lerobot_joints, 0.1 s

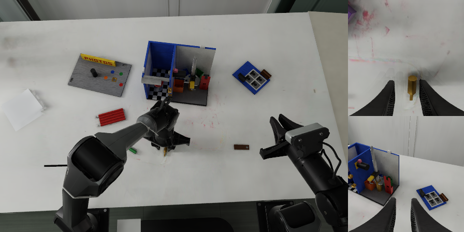R joints 16 32 -35 1 29 -2, 223 -231 304, 89 26 -37, 28 -96 1, 16. L joints -45 116 -71 -7 57 -30, 239 57 23, -16 4 -99, -19 -98 -1, 27. Camera 4 38 957, 35 -2 -94, -3 -100 1
{"right_j1.pos": 16.0, "right_j2.pos": 32.1, "right_j3.pos": -34.6, "right_j4.pos": 1.4, "right_j5.pos": 29.2, "right_j6.pos": -1.7, "right_grip.pos": 16, "left_j1.pos": -44.7, "left_j2.pos": 115.6, "left_j3.pos": -70.8, "left_j4.pos": -6.6, "left_j5.pos": 57.1, "left_j6.pos": -29.8, "left_grip.pos": 27}

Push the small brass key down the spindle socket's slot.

{"right_j1.pos": 16.0, "right_j2.pos": 32.1, "right_j3.pos": -34.6, "right_j4.pos": 1.4, "right_j5.pos": 29.2, "right_j6.pos": -1.7, "right_grip.pos": 17, "left_j1.pos": -45.3, "left_j2.pos": 116.3, "left_j3.pos": -69.9, "left_j4.pos": -6.6, "left_j5.pos": 54.7, "left_j6.pos": -29.6, "left_grip.pos": 27}
